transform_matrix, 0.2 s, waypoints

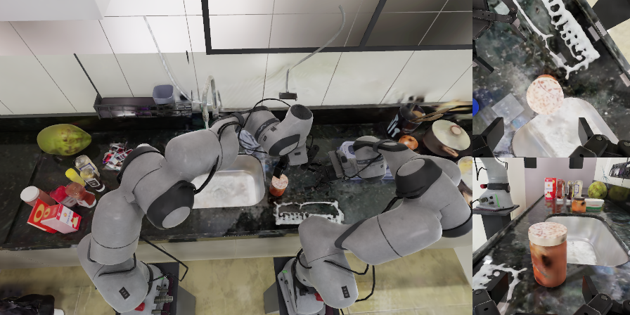R 389 -365 92, -7 96 -29, 100 7 0, 88. L 380 -258 210, -1 0 -100, -80 61 1, 88. Camera -146 -29 1158, 53 -4 -85, -5 -100 1
right matrix: -0.023 0.998 -0.066 0.389 0.287 0.070 0.955 -0.365 0.958 0.003 -0.288 0.092; gripper: 0.088
left matrix: -0.605 -0.796 -0.014 0.380 -0.796 0.605 0.000 -0.258 0.008 0.011 -1.000 0.210; gripper: 0.088

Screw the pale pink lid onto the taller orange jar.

right matrix: -0.017 0.998 -0.065 0.391 0.271 0.067 0.960 -0.363 0.962 -0.002 -0.271 0.091
left matrix: -0.602 -0.798 -0.003 0.381 -0.798 0.602 0.002 -0.260 0.000 0.004 -1.000 0.209
